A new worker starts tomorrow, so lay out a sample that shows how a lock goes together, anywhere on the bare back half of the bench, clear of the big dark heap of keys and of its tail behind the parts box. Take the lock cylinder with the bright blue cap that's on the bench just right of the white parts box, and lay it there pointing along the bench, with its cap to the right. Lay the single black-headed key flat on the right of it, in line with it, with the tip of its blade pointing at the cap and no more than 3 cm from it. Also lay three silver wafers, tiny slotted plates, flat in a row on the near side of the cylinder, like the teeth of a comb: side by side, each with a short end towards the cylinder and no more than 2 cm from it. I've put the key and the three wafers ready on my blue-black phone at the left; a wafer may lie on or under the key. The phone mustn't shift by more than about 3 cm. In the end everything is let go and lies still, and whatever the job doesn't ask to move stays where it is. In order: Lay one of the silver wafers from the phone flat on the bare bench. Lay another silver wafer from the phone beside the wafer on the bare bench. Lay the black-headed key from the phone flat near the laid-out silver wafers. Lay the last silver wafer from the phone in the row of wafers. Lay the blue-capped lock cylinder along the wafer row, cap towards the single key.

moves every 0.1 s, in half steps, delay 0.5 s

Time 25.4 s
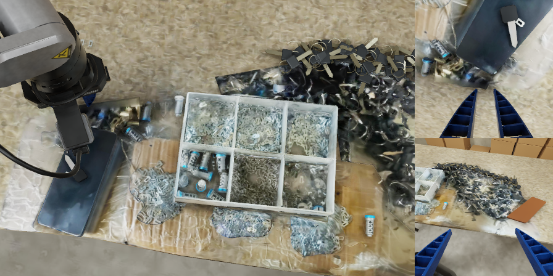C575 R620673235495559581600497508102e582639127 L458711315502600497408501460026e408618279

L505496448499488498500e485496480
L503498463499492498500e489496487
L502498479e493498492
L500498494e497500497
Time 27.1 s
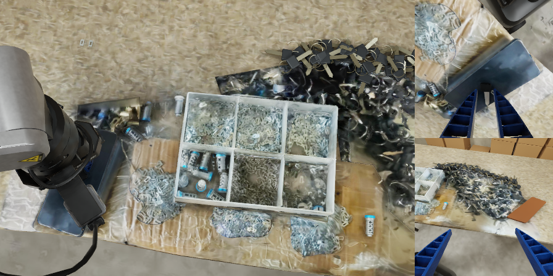C575 R620673235495559581600497508102e582639127 L460710291507600497419504442026e399615269

L499510498
L499510498
L499508498
L499506498
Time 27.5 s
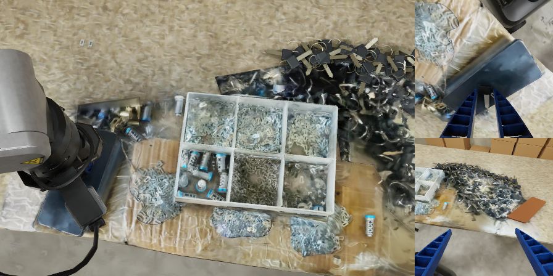C575 R620673235495559581600497508102e582639127 L460712291507600497419504442026e400616270

L501506497
L501506497
L499504498
L499504498
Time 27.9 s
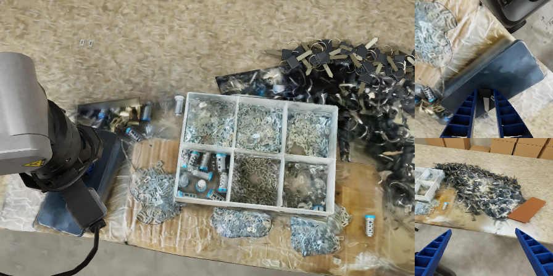C575 R620673235495559581600497508102e582639127 L460714291507600496419504442026e400616270

L499506498
L500500500
hold
L500498500
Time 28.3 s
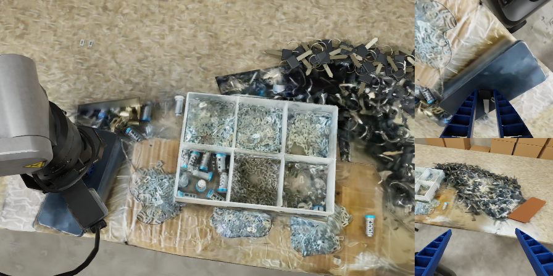C575 R620673235495559581600497508102e582639127 L460714291507600497419504442026e400617270

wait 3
L501498502500500500474
L501498502500500500474
L501500502502500499483
L501500502502500499483
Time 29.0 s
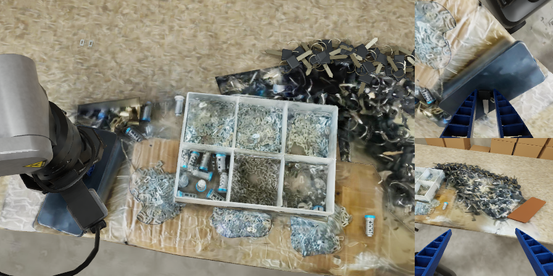C575 R620673235495559581600497508102e582639127 L460714291507600496419503442026e400617270

L499500498500500500483
L499492498
L499486498
L501472502
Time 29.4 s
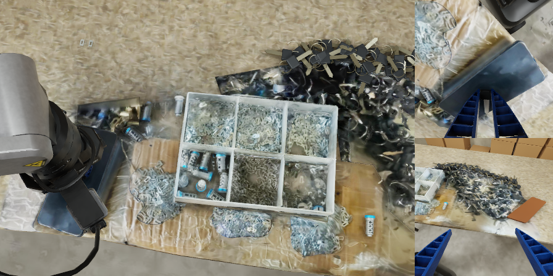C575 R620673235495559581600497508102e582639127 L460714291507600497419503442017e400616270

L500462500
L503476501
L503494501
hold
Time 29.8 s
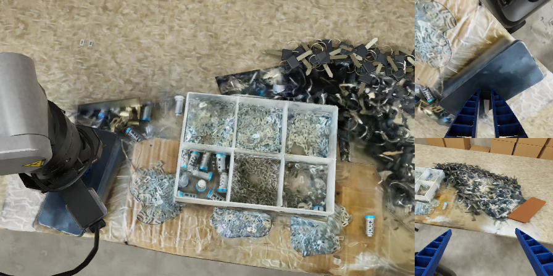C575 R620673235495559581600497508102e582639127 L459713291507600496419503441017e400616270

hold
L501500504e501500502
L502500514500496500490e506502506
L502500533501492502490e511502515
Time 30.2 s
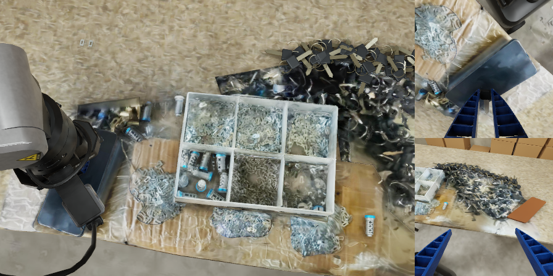C575 R620673235495559581600497508102e582639127 L459708291507600497419503441017e399615268

L503502549501488504490e518504524
L505504561503486503490e524508530
L506504572503482503490e529510533
L508504579501478504490e535512539
L512504584501478504490e542514541
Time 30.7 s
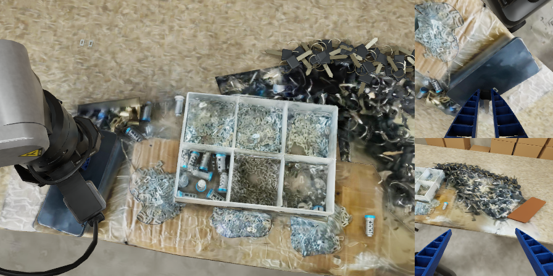C575 R620673235495559581600497508102e582639127 L460708294506600497420503440017e400615270

L513504588503476503490e545516542
L515506588503474503490e549518541
L519506586501472504490e555520541
L520506582501472504490e559522540
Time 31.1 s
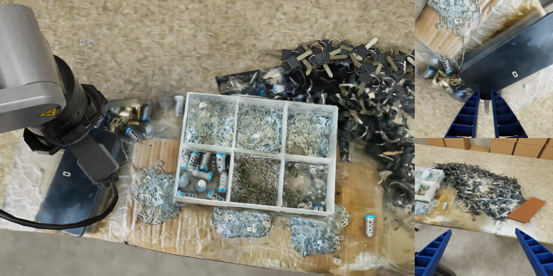C575 R620673235495559581600497508102e582639127 L461709309504600499429502430017e406617277

L522506577501472502490e560522536
L522508571500472500490e560524531
L524510562500472500490e559524527
L523512553500472500490e558526524
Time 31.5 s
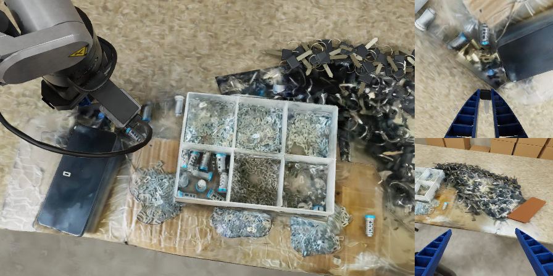C575 R620673235495559581600497508102e582639127 L464710327501600501443502418017e416620285

L523510545500474500490e557526520
L520510538497476499490e555524516
L520512529497478499490e552522513
L516512524498480501490e545520509
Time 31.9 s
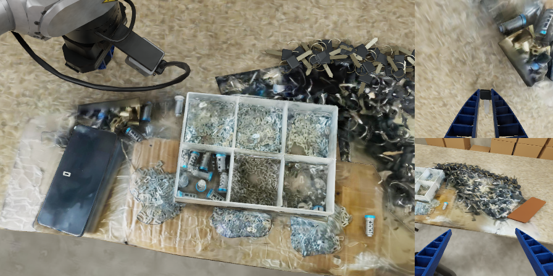C575 R620673235495559581600497508102e582639127 L468711343500600502460502408017e429625292

L514510517498482501490e538518507
L514508512499486498490e528514504
L509506508499490498490e520510502
L503504503500494500490e513506500
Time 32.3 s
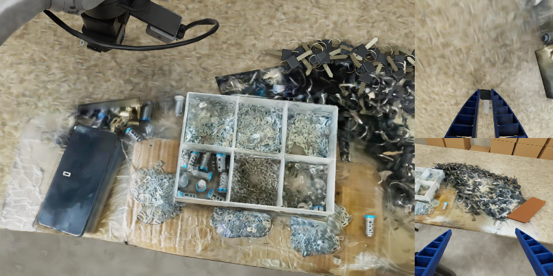C575 R620673235495559581600497508102e582639127 L473713351500600501477501403017e440630295

Le506504500
hold
hold
hold
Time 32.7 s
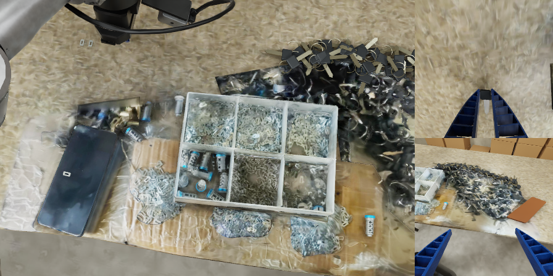C575 R620673235495559581600497508102e582639127 L475714354500600500487500401017e446633296

hold
hold
hold
L502504499
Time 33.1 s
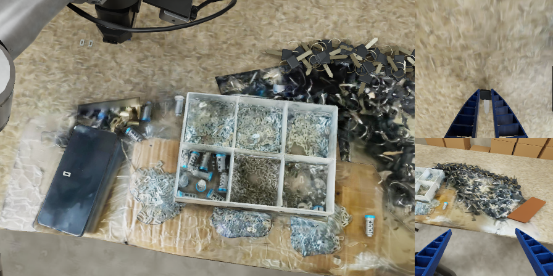C575 R620673235495559581600497508102e582639127 L475714354500600501488500401017e447633296

L502508499
L501510502
L499508503
L499508503
L499508503
L496508501
L496506501
L496504501e508490499
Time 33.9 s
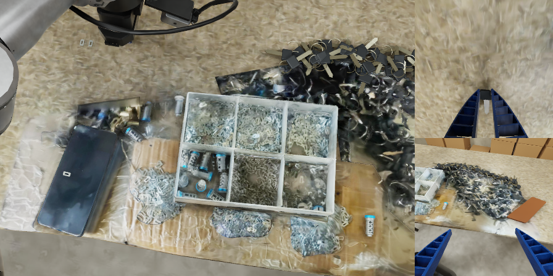C575 R620673235495559581600497508102e582639127 L476716354500600500488500401017e447634296

L499504503e511490501
L495504504
L500500500
hold
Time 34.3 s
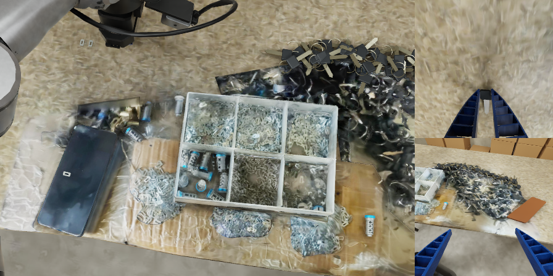C575 R620673235495559581600497508102e582639127 L476718354500600500488500401017e447634296

hold
hold
L499500503500500500514
L499500503500500500506
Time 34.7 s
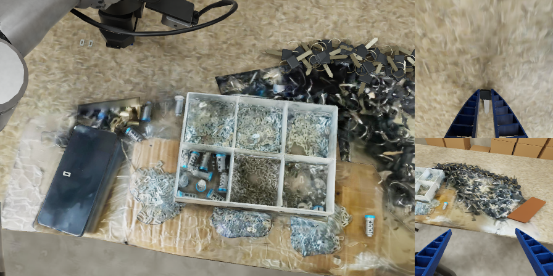C575 R620673235495559581600497508102e582639127 L476718354500600500488500401017e448633296

hold
hold
L498488501
L497476499
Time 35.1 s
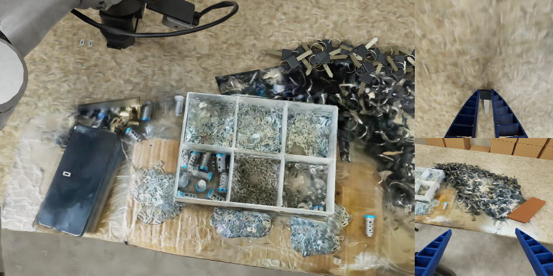C575 R620673235495559581600497508102e582639127 L476718354500600500488500401019e448633296

L501476502
L503482501
L503486501499500498488
L501484502499500498488
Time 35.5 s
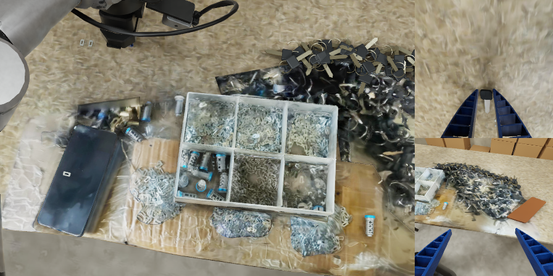C575 R620673235495559581600497508102e582639127 L476717353500600500488500401023e448633296

L501490502502498499493
L503494503
hold
hold
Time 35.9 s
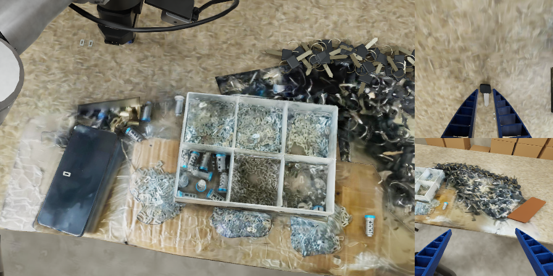C575 R620673235495559581600497508102e582639127 L476714353500600500488500401018e448631296

hold
hold
hold
hold
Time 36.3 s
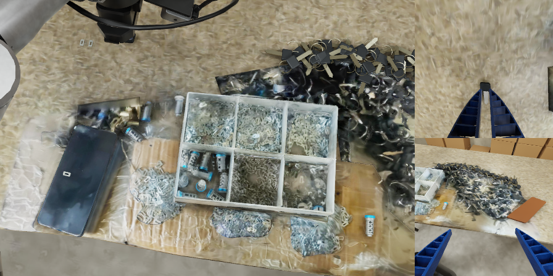C575 R620673235495559581600497508102e582639127 L476713353500600500489500401012e447630296

hold
L497500499e498500501
L494500495e491498499
L489500491498502501500e482494497
L483498486e474490498
L476500478499502503500e460486494
L471500474e451484492
L471500467500504500500e446482488
L466500460500504500500e443480485
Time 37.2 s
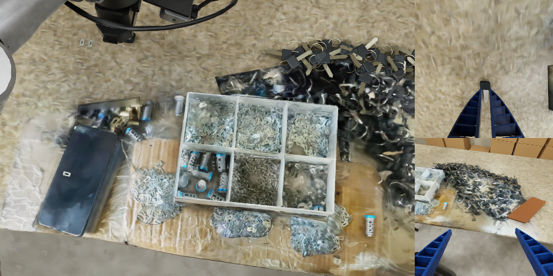C575 R620673235495559581600497508102e582639127 L475712353500600500488500401012e445629296

L464498453498504501500e440480481
L466498446498506501500e438482478
L468498439e437480472
L469500430497504499500e437480467
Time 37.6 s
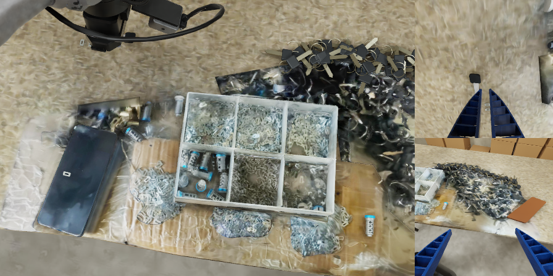C575 R620673235495559581600497508102e582639127 L470712348499600500486500401012e437627294

L469500424497506499500e438480463
L473498421499506496500e439482459
L478496417499504496500e442484456
L479498414497504497500e446486456
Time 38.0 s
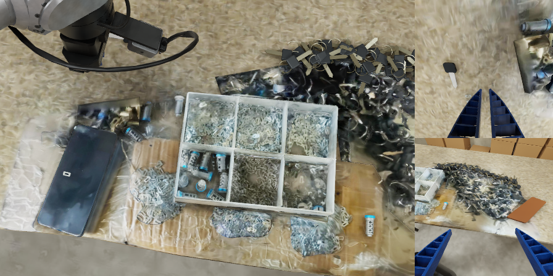C575 R620673235495559581600497508102e582639127 L463712337499600500484500401012e424622289

L485498412496506495500e452486454
L488496416498504494500e456488455
L492496421499504496500e461490458
L494496428499504496500e469492462
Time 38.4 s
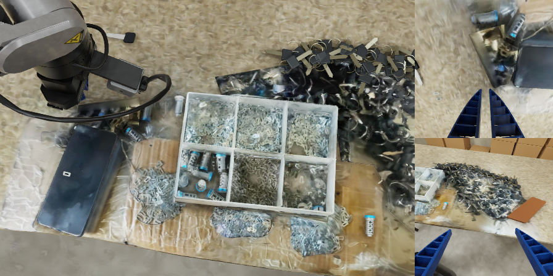C575 R620673235495559581600497508102e582639127 L457711321501600499481499402012e412619281

L496496436499502496500e475494466
L498498446497502497500e478496471
L500498460e485496480
L501498477e491498486
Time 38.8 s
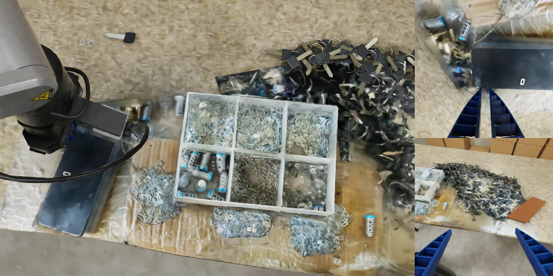C575 R620673235495559581600497508102e582639127 L455711304504600497477498403012e402616273

L501500489e496498493
L499500496
hold
hold
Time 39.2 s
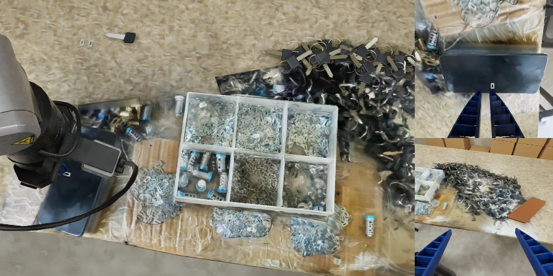C575 R620673235495559581600497508102e582639127 L454710293506600496476497403012e398615267

hold
hold
hold
hold
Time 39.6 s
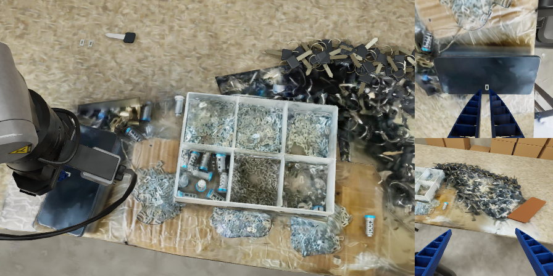C575 R620673235495559581600497508102e582639127 L454710292506600496475498403012e397615266

hold
L501504497
L501508497
L500510500
L499510498
L499510498
L499510498
L499510498
L499510498
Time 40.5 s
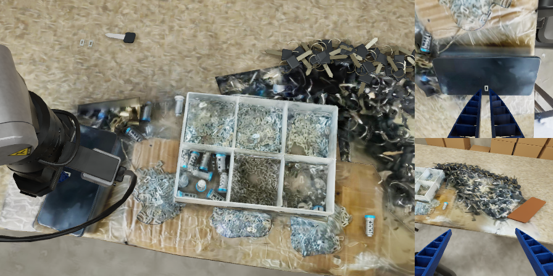C575 R620673235495559581600497508102e582639127 L454711292506600496475498403012e397615266

L499510498
L499508498
L500506500
L500504500
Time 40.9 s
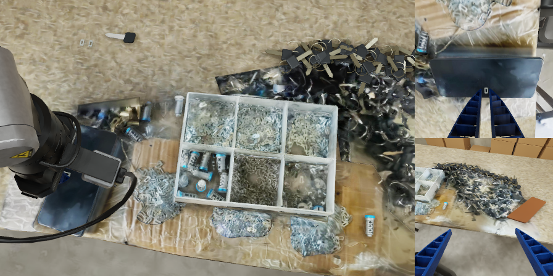C575 R620673235495559581600497508102e582639127 L454713292506600496475498403012e398615267

L500504500
L500506500
L500506500
L500504500
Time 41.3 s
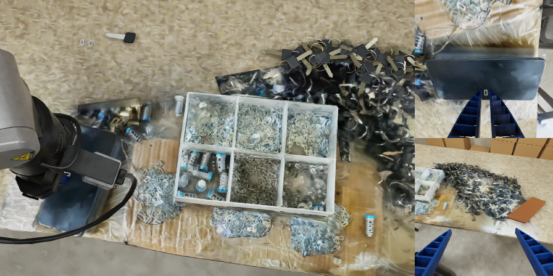C575 R620673235495559581600497508102e582639127 L454714292506600496475498403012e398616267

L500500500
hold
hold
hold
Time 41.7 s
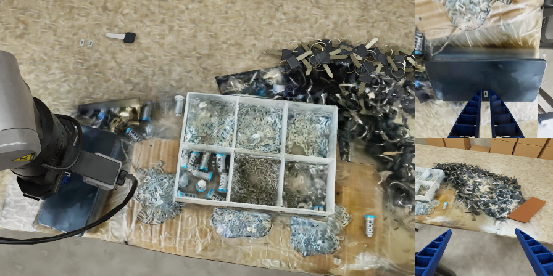C575 R620673235495559581600497508102e582639127 L454715292506600496475498403011e398616268

hold
hold
L500502500500500500488
L500502500500500500488
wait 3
L498494501
L498488501
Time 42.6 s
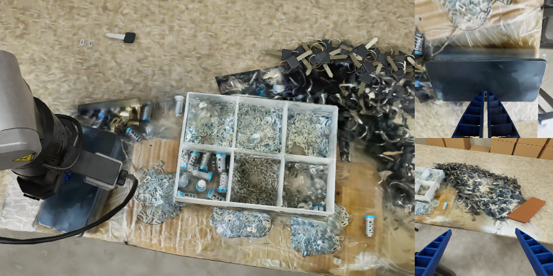C575 R620673235495559581600497508102e582639127 L455715292506600496475498403004e398616268

L499476504
L501468504
L501478504
L503492503
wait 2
